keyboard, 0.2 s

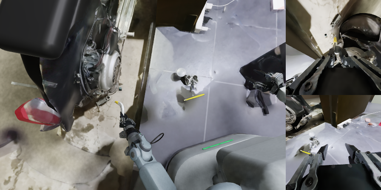R 563 893 273, -48 54 69, 81 -3 59, 59. L -125 1037 80, -38 63 68, -81 -58 7, 14. Camera 1284, 0 98 18, 100 0 0

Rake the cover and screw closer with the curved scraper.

R> d29 r1 s8 k2 e2 l1 L> a20 f21 s7 q2 j3 x14
